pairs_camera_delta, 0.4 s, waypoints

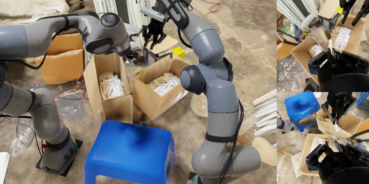R 54 -238 1199, -33 86 39, -78 -48 40, 36. L -50 -168 1175, 16 28 95, 90 35 -26, 14. Camera 1184, 0 -64 -77

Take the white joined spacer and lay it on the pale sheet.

R: position x=+0 y=+0 z=+0 rotation rx=-0.2 ry=+0.0 rz=+0.0 grip=+1 | L: position x=+61 y=-6 z=+9 rotation rx=+0.1 ry=+9.2 rz=+9.1 grip=-14
